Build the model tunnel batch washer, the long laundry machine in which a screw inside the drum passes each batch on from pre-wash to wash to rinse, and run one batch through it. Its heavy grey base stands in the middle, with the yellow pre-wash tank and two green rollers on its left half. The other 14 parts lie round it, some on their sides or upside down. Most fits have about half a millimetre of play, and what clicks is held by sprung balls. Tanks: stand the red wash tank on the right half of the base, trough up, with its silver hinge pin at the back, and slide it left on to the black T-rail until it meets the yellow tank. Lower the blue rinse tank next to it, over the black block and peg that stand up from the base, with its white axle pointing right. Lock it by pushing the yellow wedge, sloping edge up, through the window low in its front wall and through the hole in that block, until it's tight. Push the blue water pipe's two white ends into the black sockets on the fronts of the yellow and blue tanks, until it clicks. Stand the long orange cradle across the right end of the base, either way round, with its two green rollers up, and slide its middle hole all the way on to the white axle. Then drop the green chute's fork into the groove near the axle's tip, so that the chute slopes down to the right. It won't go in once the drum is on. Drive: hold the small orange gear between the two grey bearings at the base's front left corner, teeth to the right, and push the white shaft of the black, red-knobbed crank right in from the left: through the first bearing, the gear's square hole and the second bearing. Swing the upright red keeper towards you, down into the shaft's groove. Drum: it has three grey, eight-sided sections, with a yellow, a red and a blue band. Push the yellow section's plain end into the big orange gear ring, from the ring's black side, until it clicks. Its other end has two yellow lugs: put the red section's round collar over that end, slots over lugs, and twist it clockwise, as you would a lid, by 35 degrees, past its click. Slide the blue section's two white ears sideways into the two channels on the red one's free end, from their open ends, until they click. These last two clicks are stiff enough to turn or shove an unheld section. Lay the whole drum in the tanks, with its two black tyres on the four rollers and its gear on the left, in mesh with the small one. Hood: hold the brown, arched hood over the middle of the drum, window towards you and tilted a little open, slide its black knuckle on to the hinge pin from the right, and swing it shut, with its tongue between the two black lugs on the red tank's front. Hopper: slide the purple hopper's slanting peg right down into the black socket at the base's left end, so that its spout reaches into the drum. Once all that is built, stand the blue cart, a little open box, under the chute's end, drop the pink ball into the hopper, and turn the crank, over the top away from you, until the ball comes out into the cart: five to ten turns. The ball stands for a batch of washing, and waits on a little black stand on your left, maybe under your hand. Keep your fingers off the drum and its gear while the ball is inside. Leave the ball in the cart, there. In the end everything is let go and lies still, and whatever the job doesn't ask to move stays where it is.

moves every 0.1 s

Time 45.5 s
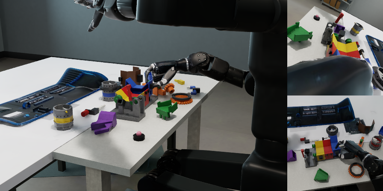C517 R506593584447545428416459536021e608594589 L459528540462575555488438577086e509511443

R500503498
R501505496
R501505497
R501505497
R501504497
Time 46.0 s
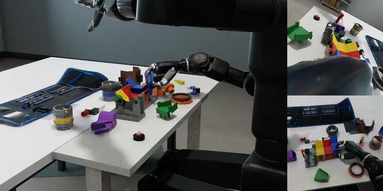C517 R506593584447545428417458536021e608594589 L459528540462575555488438577086e509511443

R500504497
R500504497
R500504497
R500503498
R500503498
R500502498
R500502499
R500502499
R500502498
R500502499
R500502499
R500502499
R500502499
R500502499
R500496499
R500490499500498499490
